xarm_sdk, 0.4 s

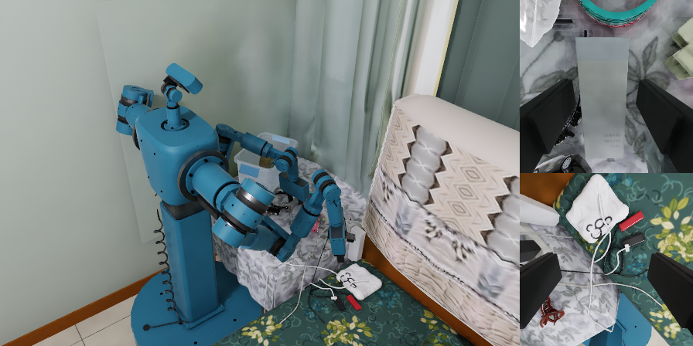R 385 -418 169, 25 -1 -97, -66 -73 -16, 72. L 544 12 33, 17 4 -98, 16 -99 -1, 52. Camera -543 -1209 1314, 48 67 -56, 81 -59 0
right.set_servo_cartesian([385.2, -418.3, 168.8, -170.5, -10.9, -43.7])
right.set_gripper_position(850)
left.set_servo_cartesian([544.4, 12.4, 32.6, -179.5, -10.0, 9.1])
left.set_gripper_position(609)

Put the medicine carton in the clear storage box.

right.set_servo_cartesian([385.4, -418.3, 169.0, -170.4, -10.9, -43.7])
left.set_servo_cartesian([546.0, 13.7, 33.5, -179.5, -10.1, 9.3])
left.set_gripper_position(484)
